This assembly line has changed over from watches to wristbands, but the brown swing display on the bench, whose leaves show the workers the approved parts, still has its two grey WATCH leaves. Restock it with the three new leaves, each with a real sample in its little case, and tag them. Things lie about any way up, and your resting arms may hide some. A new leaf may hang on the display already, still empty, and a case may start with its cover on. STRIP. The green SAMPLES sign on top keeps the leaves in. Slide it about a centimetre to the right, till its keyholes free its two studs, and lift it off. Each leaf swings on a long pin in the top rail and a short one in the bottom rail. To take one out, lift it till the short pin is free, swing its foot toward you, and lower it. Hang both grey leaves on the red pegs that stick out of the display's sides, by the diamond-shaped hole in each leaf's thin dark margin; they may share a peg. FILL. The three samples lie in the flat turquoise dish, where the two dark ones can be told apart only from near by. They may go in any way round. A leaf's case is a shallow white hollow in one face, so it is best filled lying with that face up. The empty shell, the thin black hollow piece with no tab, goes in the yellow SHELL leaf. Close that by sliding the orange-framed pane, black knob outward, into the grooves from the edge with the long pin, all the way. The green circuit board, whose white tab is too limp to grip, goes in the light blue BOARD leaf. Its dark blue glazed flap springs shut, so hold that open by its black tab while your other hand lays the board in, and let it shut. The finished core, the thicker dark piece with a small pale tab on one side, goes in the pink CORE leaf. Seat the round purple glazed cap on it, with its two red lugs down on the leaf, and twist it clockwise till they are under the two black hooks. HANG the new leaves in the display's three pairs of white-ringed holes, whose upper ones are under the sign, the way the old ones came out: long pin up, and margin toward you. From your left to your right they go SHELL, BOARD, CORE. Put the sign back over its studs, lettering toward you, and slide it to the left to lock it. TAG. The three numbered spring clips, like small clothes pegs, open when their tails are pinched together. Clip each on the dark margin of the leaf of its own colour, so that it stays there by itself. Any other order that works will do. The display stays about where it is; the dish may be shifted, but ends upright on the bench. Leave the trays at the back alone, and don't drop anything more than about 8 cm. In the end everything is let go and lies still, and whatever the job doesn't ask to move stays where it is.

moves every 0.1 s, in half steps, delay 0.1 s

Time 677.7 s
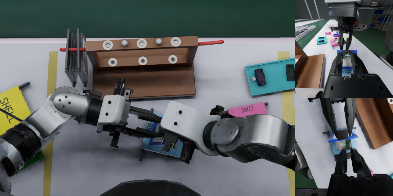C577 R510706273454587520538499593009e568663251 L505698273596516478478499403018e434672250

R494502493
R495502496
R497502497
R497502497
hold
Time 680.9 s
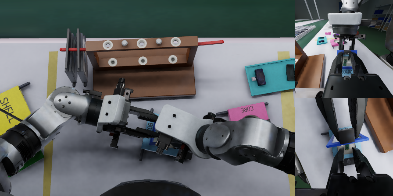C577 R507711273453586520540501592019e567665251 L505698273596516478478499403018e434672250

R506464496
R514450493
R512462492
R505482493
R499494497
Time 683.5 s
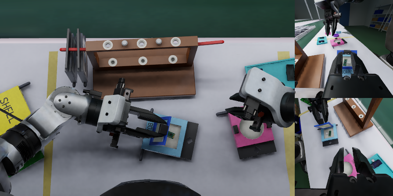C577 R533697285431570519538513592019e579651235 L505698273596516478478499403018e434672250

R520496510
R516496509503500503500
R516496509
R514496508501500503500
R514496508
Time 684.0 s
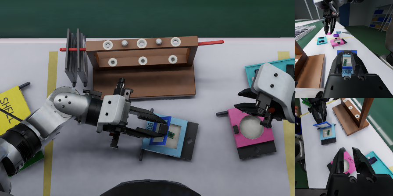C577 R536697286429568520538513592019e579651235 L505698273596516478478499403018e434672250

R510496506
R507498505
R506500502
R504500502
hold
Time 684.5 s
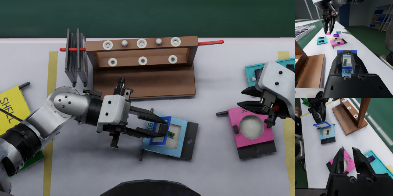C577 R537696287429567520538513592019e579652235 L505698273596516478478499403018e434672250

hold
hold
hold
hold
hold
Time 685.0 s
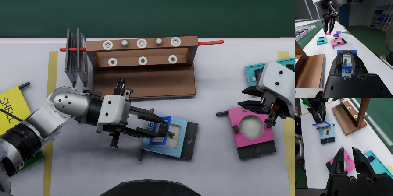C577 R538696287429567520538513592019e579652235 L505698273596516478478499403018e434671251

hold
L507504499504498517500
L514506497507498531500
L516512492508500542500
L519518486507502546500
L516522487507500546500
L514524488507500546500
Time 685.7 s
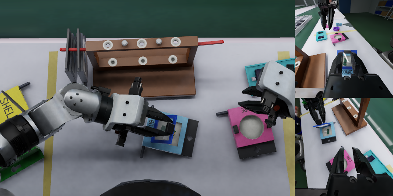C577 R538696287429567520538513592019e579652235 L508698273588542481478501402018e433664255

L511526489507498546500
L510526491506498548500
L509526493507498546500
L509526495507498546500e542488535
L504528495507498546500e549490533
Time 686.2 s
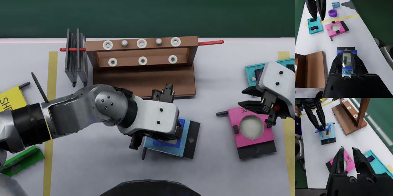C577 R538696287429567520538513592019e579652235 L512701271570570484478500403018e439658262

L504524502509496547500
L498514506507496531500
L495516507507494529500
L495518507505494528500
L499518508508496532500
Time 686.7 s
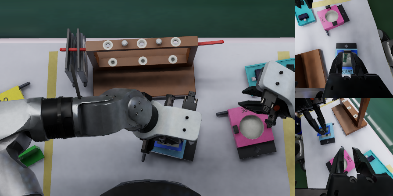C577 R538696287429567520538513592019e579652235 L514704270550586488477500403018e448655268

L495514507505496519500
L492514510505496519500
L494514510504496521500
L495514511506496526500
L496514509505496524500
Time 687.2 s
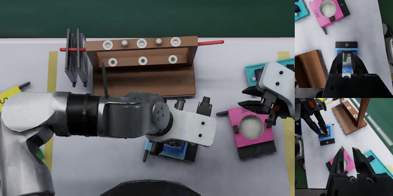C577 R538696287429567520538513592019e579652235 L514706270537592490476499403018e456654270

L494510510505494515500
L492506510503494508500
L494504510503496503500
L496502509
L497502507
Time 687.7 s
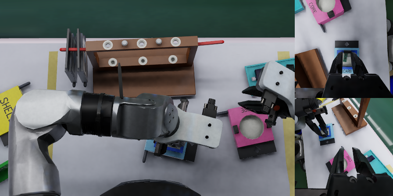C577 R538696287429567520538513592019e579652235 L514707270531595492478499403018e460653271

L497502507
L498502506
L498500506
hold
hold
hold
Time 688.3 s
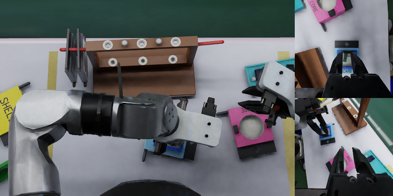C577 R538696287429567520538513592019e579652235 L513708271531595493479499402018e460653271

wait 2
R500498500499500502540 L500500500500500500515
R500500500499500502540 L500500500500500500515
R499500502500500500540 L502500501500500500509
R499500502500500500530
R497500501500500500517
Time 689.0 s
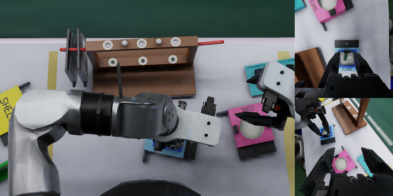C577 R538696287429567520538513592076e579652235 L513708271531595493479499402032e460653271

R499500502500500500506
hold
hold
hold
R497502497507486494500 L498496499
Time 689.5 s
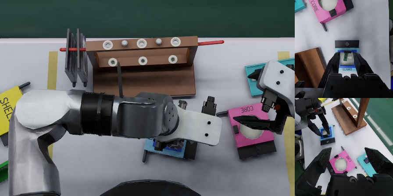C577 R538696287429567520538513592081e579652235 L514708271531595493479499402032e460653271

R496502494516474487500 L496490498
R494502493522464483500 L494486500
R494504493525462482500 L494486500
R492502494525462482500 L494486500
R492504492525462482500 L494486498
